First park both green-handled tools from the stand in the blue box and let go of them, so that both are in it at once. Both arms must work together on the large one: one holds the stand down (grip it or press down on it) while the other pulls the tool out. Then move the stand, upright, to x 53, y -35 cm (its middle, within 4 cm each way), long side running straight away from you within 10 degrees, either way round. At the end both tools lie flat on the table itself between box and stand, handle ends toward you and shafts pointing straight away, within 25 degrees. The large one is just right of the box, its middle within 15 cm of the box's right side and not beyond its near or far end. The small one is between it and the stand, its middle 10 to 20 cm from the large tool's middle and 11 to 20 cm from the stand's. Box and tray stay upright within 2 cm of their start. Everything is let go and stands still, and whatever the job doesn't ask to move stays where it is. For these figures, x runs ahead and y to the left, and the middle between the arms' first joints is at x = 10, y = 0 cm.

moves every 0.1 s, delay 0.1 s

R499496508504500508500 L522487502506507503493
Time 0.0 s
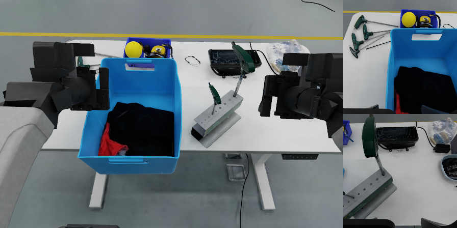C555 R569618340499571571600500502075 L449618345502568573600498500073

R498491517508500517500 L543475504511513506493
R498487524511499524500 L563468506516518508485
R495486527512498529500 L567464508519518508500
R490487528511495531500 L564471510518516508484
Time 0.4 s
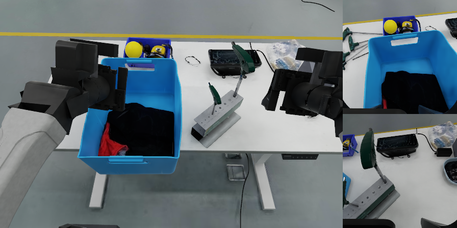C555 R572614343491564576599513500074 L465613344512562578598503483056

R487489528509494533500 L563478512516514509500
R487490527507493533500 L564487513515512510483
R489489526507492534500 L566495514514511511495
R491488524505491534500 L567502512513510513483
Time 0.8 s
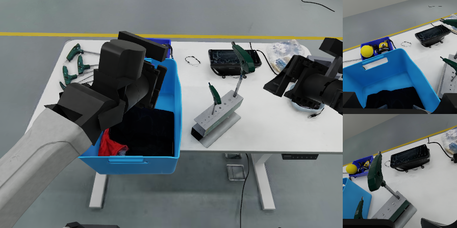C555 R572610351473550582591541505074 L489607344525550583592514464036

R492486523505490534500 L566503511513510514500
R493486522503489534500 L567502511515510514483
R493484522502489534500 L567503510515511514500
R495485521500488533500 L567507509516511516485
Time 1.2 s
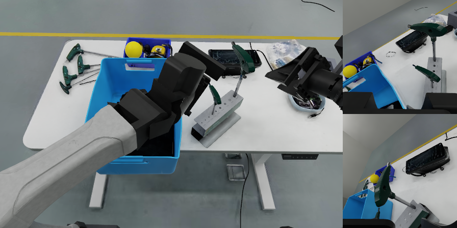C555 R573608359454535582573567512074 L513610345532545583582530451016

R496486520498487533500 L568511509516512518500
R498491520496486532500 L565519511517512525487
R499494519494485531500 L561525514517512531500
R498499519491485530500 L546530521517510538500
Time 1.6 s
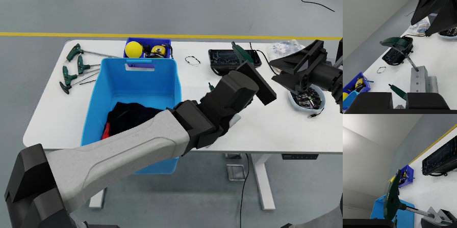C555 R574606367438519576547587517074 L536615345538541583566551445000

R497501519489484529500 L532534525515509543500
R493502520487483527500 L516534528513508547500
R489504520486482525500 L508534529512507549500
R484503516486482521500 L501536528509508552500
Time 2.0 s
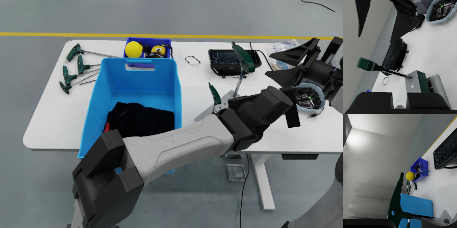C555 R576609375425507566519597512074 L550625351533542585534578448000

R478502512487482517500 L498540526506509554500
R482499505491487511500 L495541523503510552500
R490499500494492507500 L493540521501510549500
R497501498496496504500 L490530514500507536500
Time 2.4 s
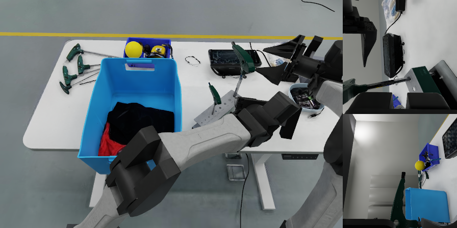C555 R570609380415500553503600504074 L553635359522547586493588454000

R500504500497498503500 L491520508499504524500
R501506501497499502500 L491512503499502514500
R501507501497499502500 L494510502499500509500
R501509501496499502500 L494511502499500507500
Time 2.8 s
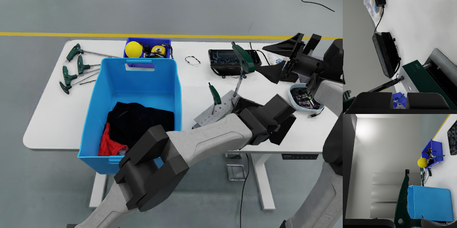C555 R569607380414499552501600504074 L552638361517550585473585455000

R501509501497499502500 L494511501499499507500
R501509501497499502500 L494512502499499506500
R501510502497499501500 L495512501499499506500
R501511502496499501500 L495512501498499506500
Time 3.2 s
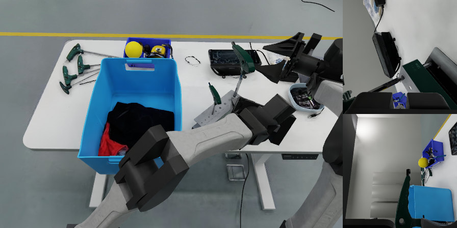C555 R569607380414498551501600505074 L552638362516550585472585456000

R501511502496499502500 L495512501498499506500
R501511502495499502500 L495512501498499506500
R501511502496499502500 L495514501498499506500
R501512502496500502500 L495515501498499506500
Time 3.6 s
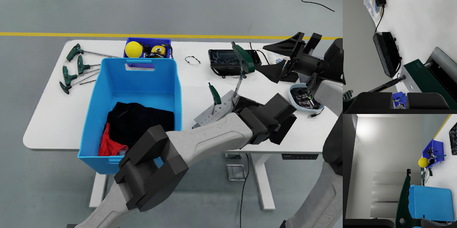C555 R569607380414498551501600505074 L552637362516550585472585456000

R501511502496500502500 L495515501498499506500
R501512502496500501500 L495515501498499505500
R501512502495500502500 L495515501498499506500
R501512502495500502500 L495515501498499505500
